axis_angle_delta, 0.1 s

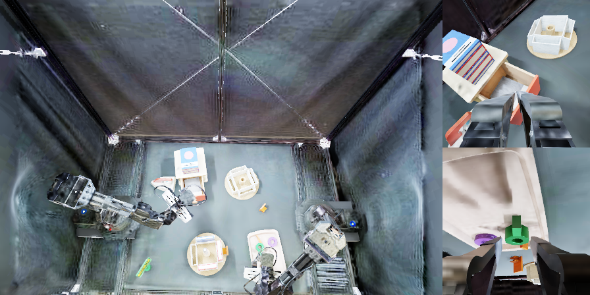R -182 -186 53, 63 -8 -77, 14 99 1, 30. L 72 133 172, 63 -41 -66, -70 -67 -26, 0. Camera -224 9 1256, 44 -1 -90, 1 -100 2

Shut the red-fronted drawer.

right position: 0.0 0.0 0.0; gripper: 3.0
left position: -1.8 -1.3 -2.4; rotation: -0.42 0.36 0.83 9.6
